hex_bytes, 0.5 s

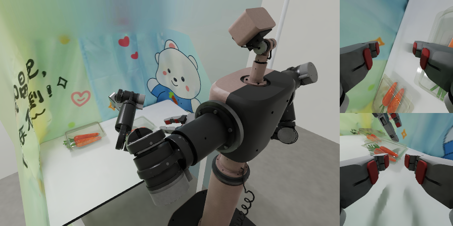R -37 702 889, -84 37 39, 38 -12 92, 52. L -323 684 1008, -23 68 69, 67 63 -39, 106. Camera 795, 0 56 83, 100 0 0

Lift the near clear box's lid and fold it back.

80080080080080080080781F8E9715800800800018
